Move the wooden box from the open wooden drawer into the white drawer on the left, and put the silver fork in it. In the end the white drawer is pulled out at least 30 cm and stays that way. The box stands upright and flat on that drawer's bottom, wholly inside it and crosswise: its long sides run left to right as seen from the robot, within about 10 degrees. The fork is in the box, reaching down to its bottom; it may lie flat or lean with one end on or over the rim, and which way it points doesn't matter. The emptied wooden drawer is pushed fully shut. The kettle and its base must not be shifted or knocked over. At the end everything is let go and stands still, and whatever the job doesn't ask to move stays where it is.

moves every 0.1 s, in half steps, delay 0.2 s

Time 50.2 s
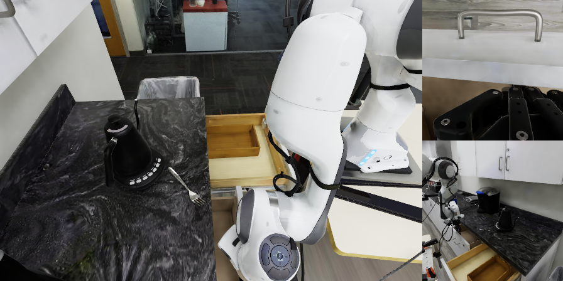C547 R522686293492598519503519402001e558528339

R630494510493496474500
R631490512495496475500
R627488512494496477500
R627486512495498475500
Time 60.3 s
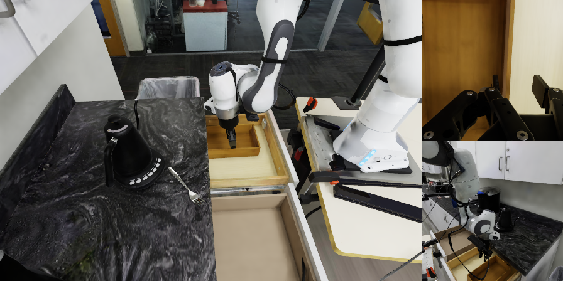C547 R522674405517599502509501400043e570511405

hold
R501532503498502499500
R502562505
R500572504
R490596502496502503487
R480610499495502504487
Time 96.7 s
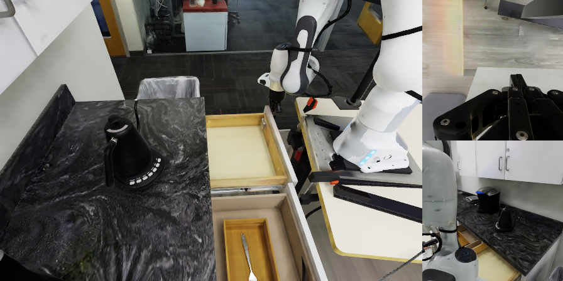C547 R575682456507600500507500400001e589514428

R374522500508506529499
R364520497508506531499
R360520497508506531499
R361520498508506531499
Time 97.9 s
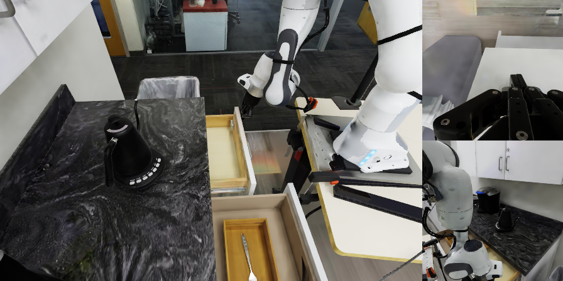C547 R535683454475596509503510401001e580524429

R359516498507506533499
R359516498507506533499
R358516496507506533499
R369516497507506531499
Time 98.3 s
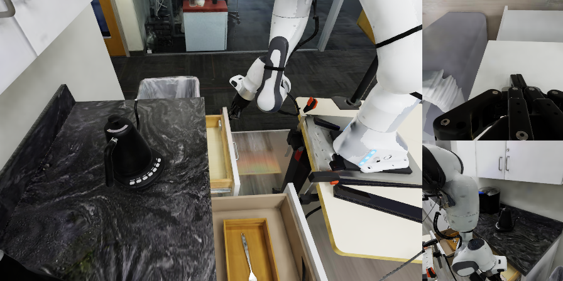C547 R520682453464592513500514401001e575529429

R378516495506504528499
R389516496504504522499
R413516498502504517499
R425516497502504514499e479546501
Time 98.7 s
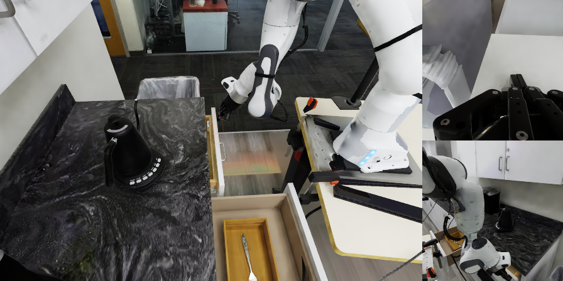C547 R507682453455588516498517401001e570534428

R432516496501504512499e483542502
R444516495499504511499
R446516495500502509499
R450516496500500509499
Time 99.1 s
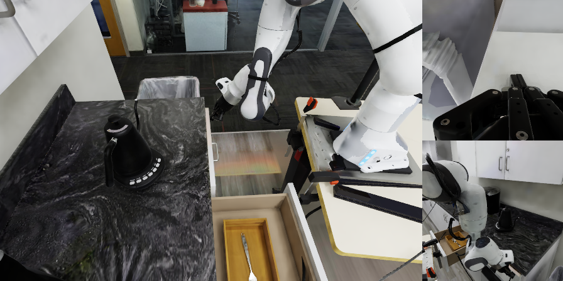C547 R499682453452586517496518402001e568537427

R453516496501500507499
R454516496499500506499
R453516496
R451516495
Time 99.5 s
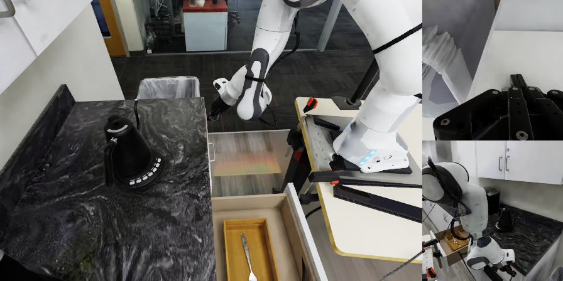C547 R496682453451585518495517402001e567538427

R451516495
R457518496
R463518494
R467518494
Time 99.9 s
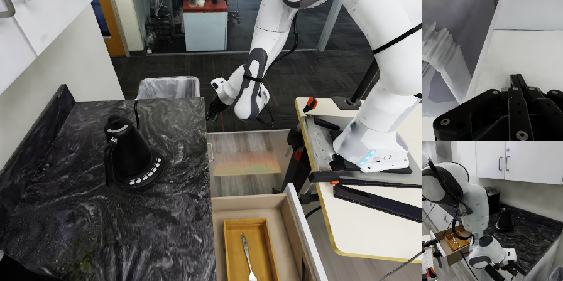C547 R494682453451585517495517402001e567539427

R470520493
R471520494
R472520492
R472518492
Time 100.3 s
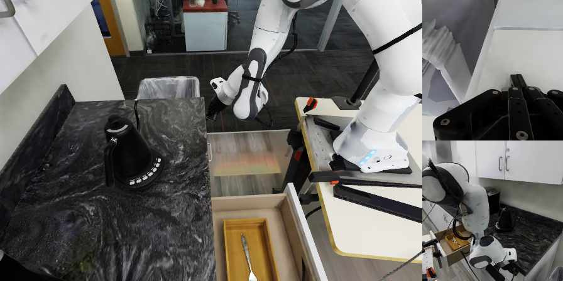C547 R493682453450585517495517402001e567539427

R477516492
R477512492
R477508492
R477506492
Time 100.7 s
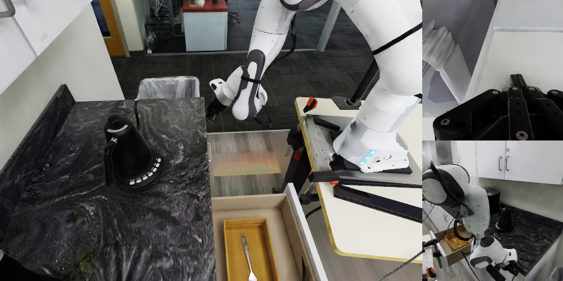C547 R492683453450585517494517402001e566540427

R477506492
R497504492
R519500494
R545488492501498503514
R571474490502498501512
R583470487500496500509
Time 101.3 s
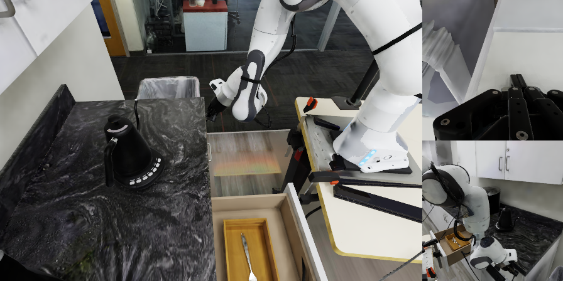C547 R492684453450585518494517402003e567540427

R584434474497496492535
R579400462496496487534
R568380452497494485540
R565374444494494481540
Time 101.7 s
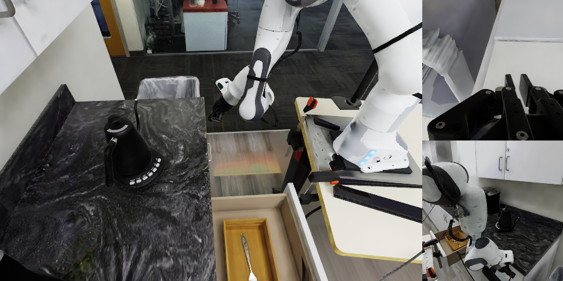C547 R499681453450585518494517402017e569536428

R562392447494496481540
R559414452495500484540
R551444463496502487538
R544470471496504491529
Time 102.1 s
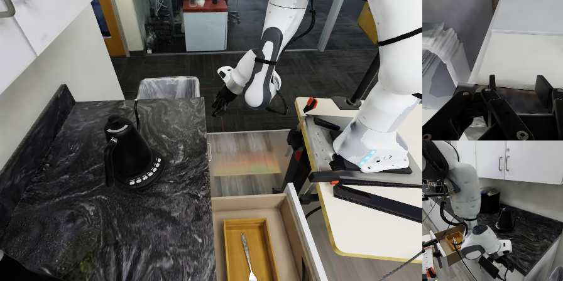C547 R503666449455588516499517402054e574520422

R534488477495504493519
R530496482496504495510
R525498486496504495500
R524498488496504495500
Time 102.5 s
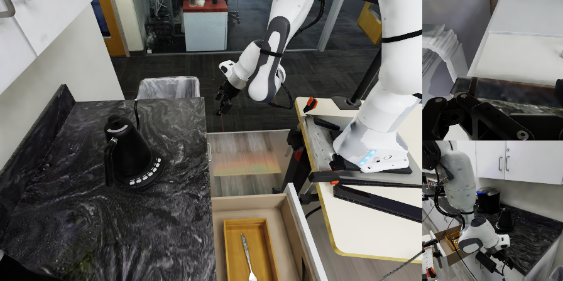C547 R506661446457589515500517401088e577513418

R521496491497504496500
R514492494
R510492498
R504496500
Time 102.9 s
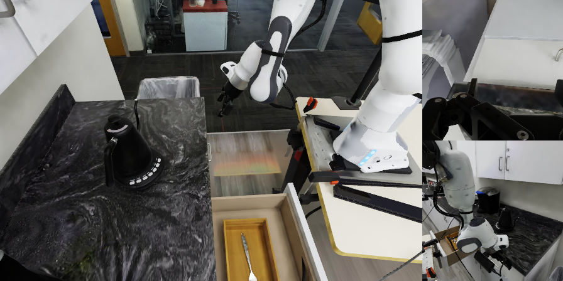C547 R508661444459590514499515401088e577513417

hold
hold
R496504500
R496504500
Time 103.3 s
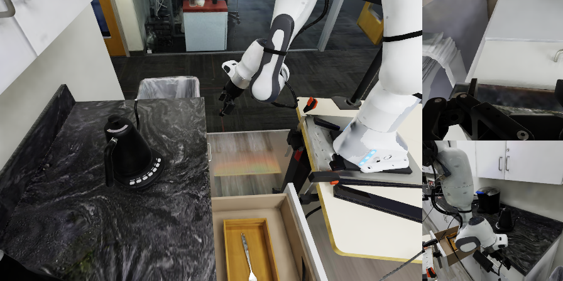C547 R510660444459590515498515401088e578511417

R496504503
R496502503
R496502503
R496502503
R496502503
R496502503
R496502503
R496502503
R496502503
R497504501
R497504501
R498504499
R498504499
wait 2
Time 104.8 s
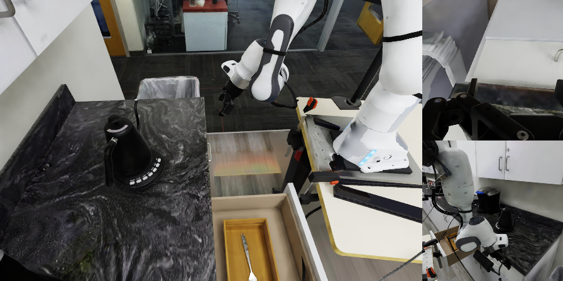C547 R509660445459590515498516401088e578511416

hold
hold
hold
hold
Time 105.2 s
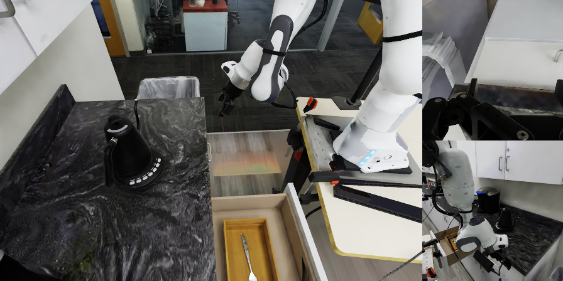C547 R509660445459590515498516401088e578512417

hold
hold
hold
hold
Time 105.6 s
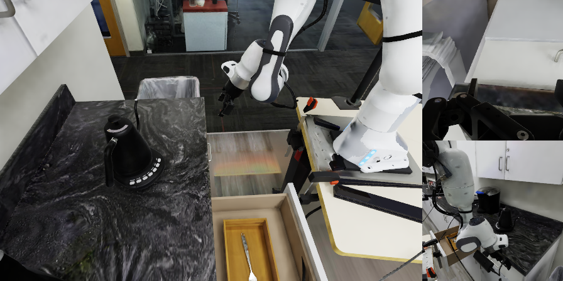C547 R509660445459590515498516401088e578512417

hold
hold
hold
hold
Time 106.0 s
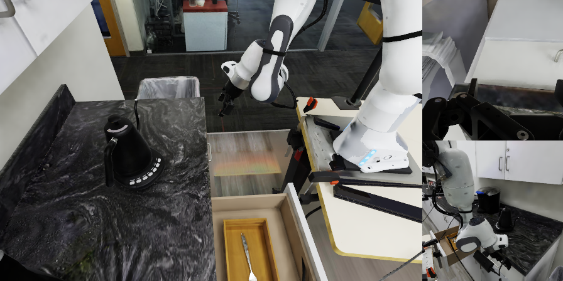C547 R509660445459590515498516401088e578512417

hold
hold
hold
hold
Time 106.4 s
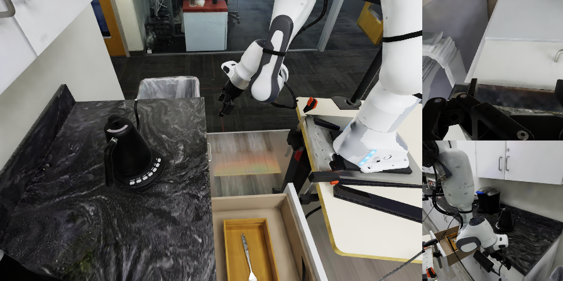C547 R509660445459590515498516401088e578512417

done
